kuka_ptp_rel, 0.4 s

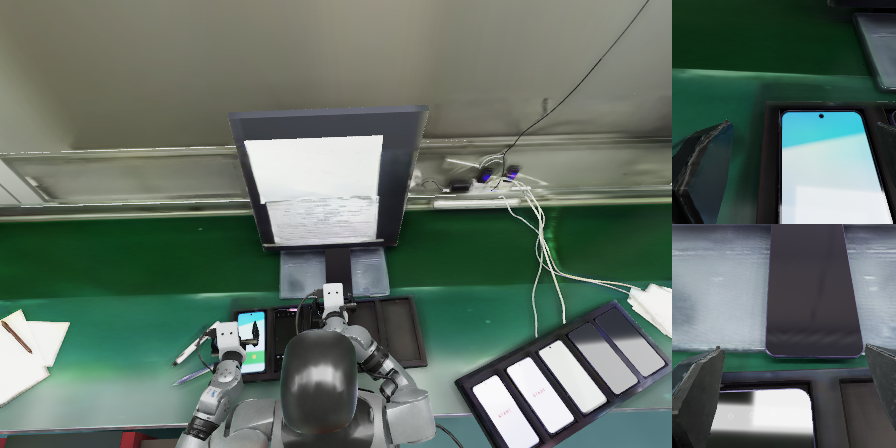R joints -35 -3 33 -7 53 43 -64, 338 -2 54, 81 4 -58, 6 -100 1, 79. L joints 25 49 9 -40 -54 23 26, 256 242 75, 91 7 -42, 7 -100 0, 79. Camera -113 -19 1086, 56 1 -83, -1 -100 -2

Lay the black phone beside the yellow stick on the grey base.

R: PTP_REL {A1 7.34, A2 0.30, A3 6.94, A4 -7.36, A5 -3.60, A6 -1.85, A7 -3.97}
R: GRIP(79.8)
L: GRIP(79.8)
